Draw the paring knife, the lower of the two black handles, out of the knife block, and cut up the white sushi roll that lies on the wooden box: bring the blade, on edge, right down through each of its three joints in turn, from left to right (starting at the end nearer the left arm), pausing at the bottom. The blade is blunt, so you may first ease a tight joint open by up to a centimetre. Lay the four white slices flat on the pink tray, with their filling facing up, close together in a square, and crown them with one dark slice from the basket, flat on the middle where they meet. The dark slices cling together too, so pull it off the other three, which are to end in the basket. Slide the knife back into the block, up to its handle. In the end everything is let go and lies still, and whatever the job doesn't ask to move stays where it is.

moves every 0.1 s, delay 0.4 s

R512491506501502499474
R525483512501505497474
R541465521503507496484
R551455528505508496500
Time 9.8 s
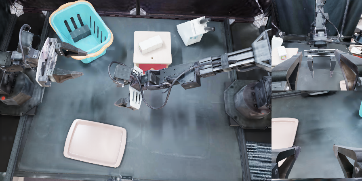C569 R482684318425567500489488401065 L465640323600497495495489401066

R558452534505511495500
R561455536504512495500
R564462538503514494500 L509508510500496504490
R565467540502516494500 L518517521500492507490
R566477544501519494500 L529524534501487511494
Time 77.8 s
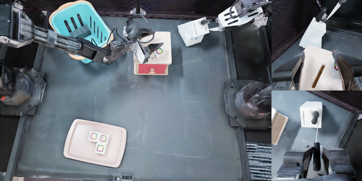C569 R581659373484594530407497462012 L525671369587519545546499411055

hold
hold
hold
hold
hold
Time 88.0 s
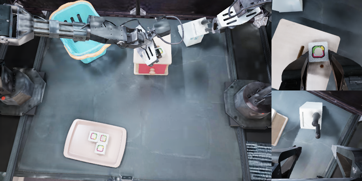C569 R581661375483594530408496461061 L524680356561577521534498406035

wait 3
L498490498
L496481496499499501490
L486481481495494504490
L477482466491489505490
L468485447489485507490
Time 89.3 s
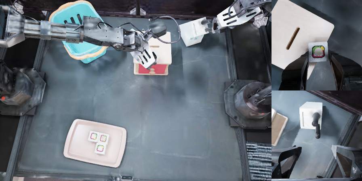C569 R581661375483594530408496461061 L513676343548586520554490416035

L451497436502483510490
L451497437504483509490
L451497438508484507490
L452497439510484506490
L453496439513485503490
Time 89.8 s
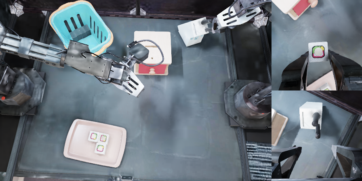C569 R581661375483594530408496461061 L493676315526594523579494439035

L453498440515486501490
L454501440517487497490
L454500440519487494490
L459513447518489492490
L464526455516491492490
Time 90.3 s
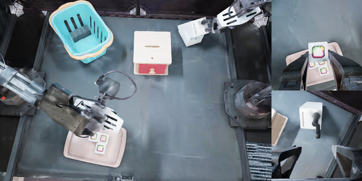C569 R581661375483594530408496461061 L472675288512591540593504463035

L478544476511495495490
L489555492507498499490
L497551507504500501490
L498543514503500501490
L498525512503500501490
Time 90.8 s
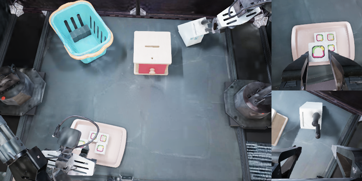C569 R581661375483594530408496461061 L456683266514580559598498480035

L498512511503499501490
L497504508503500501490
L497503508503500501490
L497502508504500501490
L497501507504500501490
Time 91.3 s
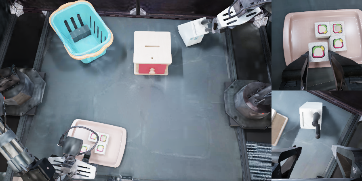C569 R581661375483594530408496461061 L456698267514580559598497480035

L497501506503499501490
L498501503
L498501502
hold
hold
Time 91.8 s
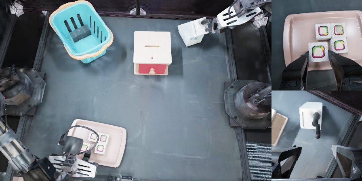C569 R581661375483594530408496461061 L455699269514578561598498480035

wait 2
L501506501
L501512502499499499490
L501515503
L501513503499499498490
L502509503
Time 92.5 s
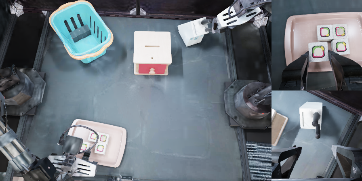C569 R581661375483594530408496461061 L455699269513578561598499481035

L502508502
L501508502
L501508503
L501508503
L501507503
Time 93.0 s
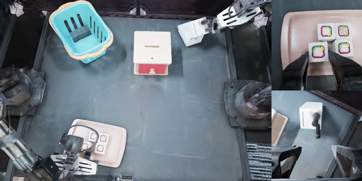C569 R581661375483594530408496461061 L455704270514578561598497482035

L501505502
L501503501
hold
hold
hold
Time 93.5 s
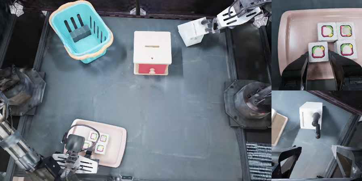C569 R581661375483594530408496461061 L455707271514578561598497482035

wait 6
L501501501500499499514
L501501501500499499508
L501501501500500500506
hold
L498498498
L498498498
L498486498
L498474498
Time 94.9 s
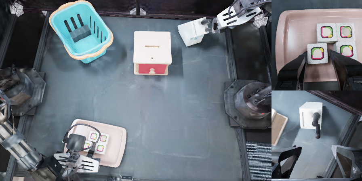C569 R581661375483594530408496461061 L456708272514578561598496483043

L493473496
L487476494
L481485492498500498460
L476492492498501499460
L482504493498501499471
L490512494498500499491
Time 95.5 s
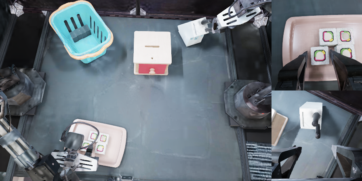C569 R581661375483594530408496461061 L454702273513577562599498483043

L496513496
L502512496
L505510497
L508507496
L508503496
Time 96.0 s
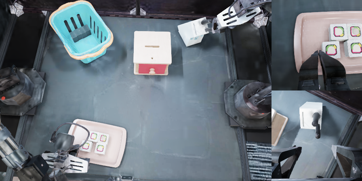C569 R581661375483594530408496461061 L448704271513578561598496483000

L509501497
L510500497
L512499497
L512499498
L510499498
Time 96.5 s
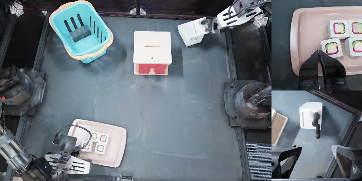C569 R581661375483594530408496461061 L450706271513578561598497483000

L507499498
L504499498
L503499498
L503499498
L503499499
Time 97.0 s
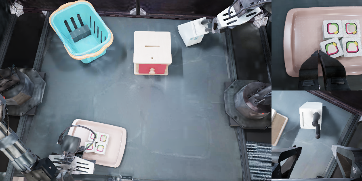C569 R581661375483594530408496461061 L453707270513578561598497483000

L502499500
hold
hold
L495487501
L490474502
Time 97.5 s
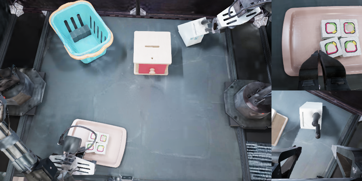C569 R581661375483594530408496461061 L453706270514578561598496483000

L490454514498504501500
L491442527497508502500
L494437537496510503540
L497437544496510503540
L497443551495511503540
L496448555495512504526
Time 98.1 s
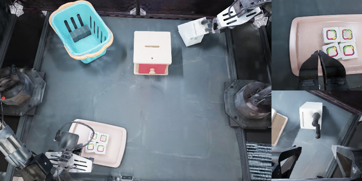C569 R581661375483594530408496461061 L451694274515579560598498478000

L494461563495512504513
L493472567495512504505
L491487571495513504500
L490496572495513504500
L489502573496513504500
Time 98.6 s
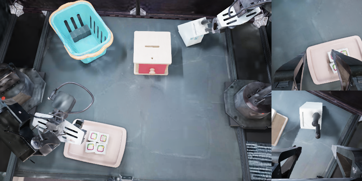C569 R581661375483594530408496461061 L451670296519584551591503460054

L489503572496512504500
L489504571495512504500
L490505570494512505500
L491505570494512504500
L491505570494511504500
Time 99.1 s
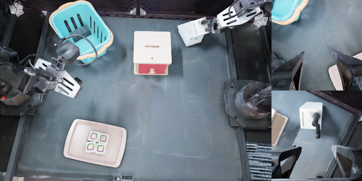C569 R581661375483594530408496461061 L448665328523588541580507440055

L492505570494511504500
L494504570494511503500
L496502569494511502500
L497502569494511502500
L500501556495508501500
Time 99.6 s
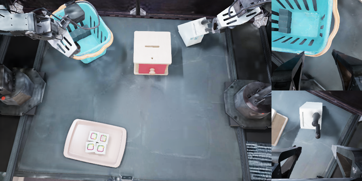C569 R581661375483594530408496461061 L443666361521593531564510424055

L502501544496506500500
L505500524498503499500
L507500510
L507499503
L507499501
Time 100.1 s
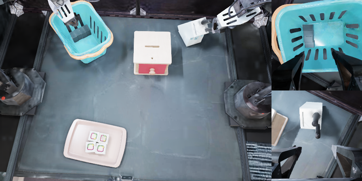C569 R581661375483594530408496461061 L440667389519596521550509414055

L506500501
L506500501
L505500501
L504500500
L503500500
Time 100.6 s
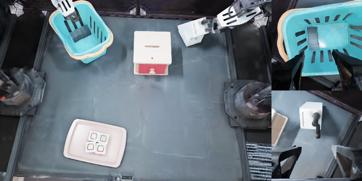C569 R581661375483594530408496461061 L441667391519596520549509414055

hold
hold
hold
hold
L502514505504499501500
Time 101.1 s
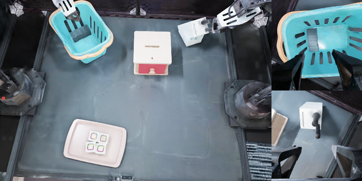C569 R581661375483594530408496461061 L442667391520596520550508414055

L504528510508498501500
L506545514512498503500
L507555517514498503500
L506551515512499503500
L505543512511500503500
L501526506506500503500
L499513501503501502500
L497505498
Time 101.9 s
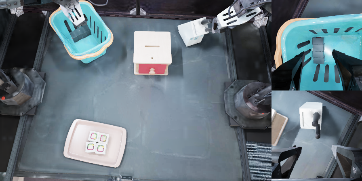C569 R581661375483594530408496461061 L446683399518591537554522419055

L497504497
L497504496
L497503496
L497503497
L498502498
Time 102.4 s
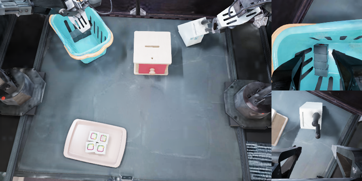C569 R581661375483594530408496461061 L447689401517589543554528420055

hold
hold
hold
hold
L500502500498500504500
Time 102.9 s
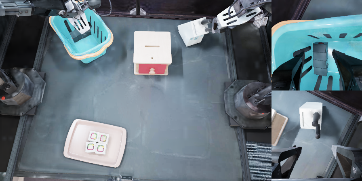C569 R581661375483594530408496461061 L446690400516589542554528420055

L500506499496500507500
L501510498493500512500
L501512499492500514500
L501514500493500513500
L501515502494500510500
L502514505496501506500
L501513506498501503500
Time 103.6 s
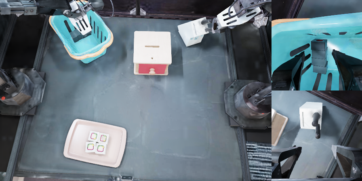C569 R581661375483594530408496461061 L445694399505593536550529419055

L501510507
L501506506
L501505507
L500505507
L499506507
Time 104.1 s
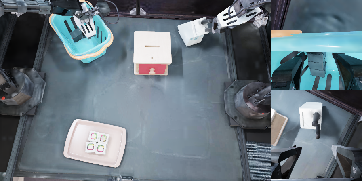C569 R581661375483594530408496461061 L445700399496595531547529417055

L498507508
L498508507
L498507505
L499506502
L499503501
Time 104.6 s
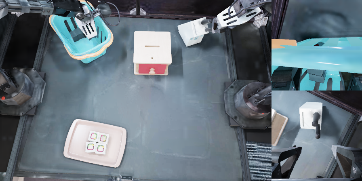C569 R581661375483594530408496461061 L445702400496595532546530416056

hold
hold
hold
hold
hold
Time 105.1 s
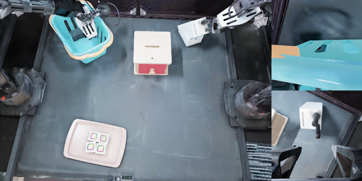C569 R581661375483594530408496461061 L445704401496595531546530416056

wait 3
L499500501500500500460
L499500500500500500460
L500499500501500499460
L500500499500500500460
L500500499500500500460
L499500499500500500460
hold
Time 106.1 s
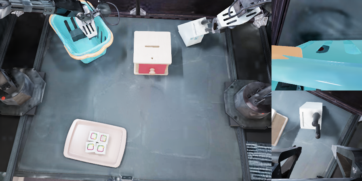C569 R581661375483594530408496461061 L445704402496595532547530417042

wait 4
L499499500502500497490
L500498499504500493490
L500498500506500490490
L500497501507500489490
L500497501507500488490
L500496501507500488490
L500496502507500488490
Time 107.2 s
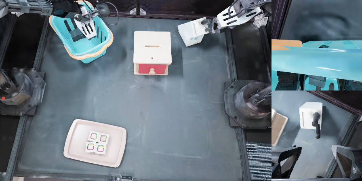C569 R581661375483594530408496461061 L445704401503594535549529418042

L500496502508500489490
L501495502507501490490
L501496502506502491490
L500497502504502495490
L500498502502501498490
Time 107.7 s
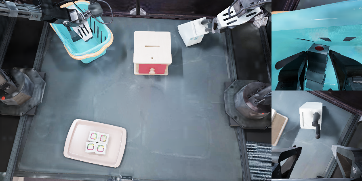C569 R581661375483594530408496461061 L446703402519588544556527422042

L500487501
L501475501
L500468502
L503465503
L504475503
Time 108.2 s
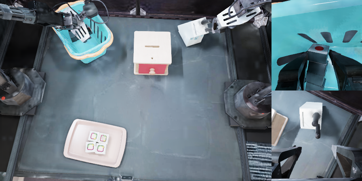C569 R581661375483594530408496461061 L446702402526584548556527422042

L504486503
L504493503
L504495503
L504495504
L503497503
